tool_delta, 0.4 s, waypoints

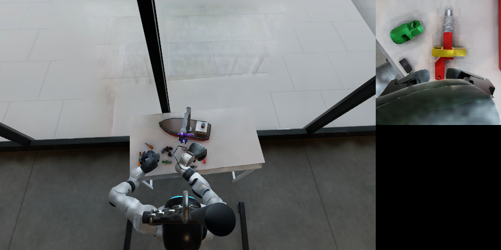R 58 1055 298, -2 100 -6, 38 6 92, 24, tips -29 70 131, -25 95 129, -57 44 58. L -209 1018 304, -28 41 87, 96 13 25, 27, tips 23 59 122, 23 90 125, 50 34 46. Camera 1100, 1 91 42, 100 -1 0

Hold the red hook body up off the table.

R502502502501500501506t500500500i500499500 L500500500500500500506t500500500i500500500
